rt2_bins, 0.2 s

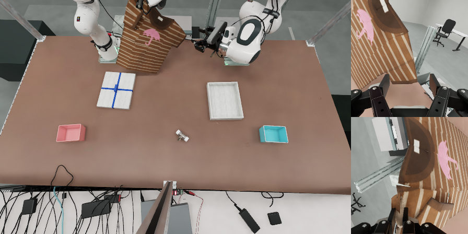R 157 -138 560, -57 -26 -78, 82 -21 -54, 15. L 161 134 369, -62 -74 -25, -78 56 27, 70. Camera 872 33 1034, -31 -1 -95, -2 100 0

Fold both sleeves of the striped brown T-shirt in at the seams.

0 128 128 128 128 128 128 254 128 129 129 129 127 129 54
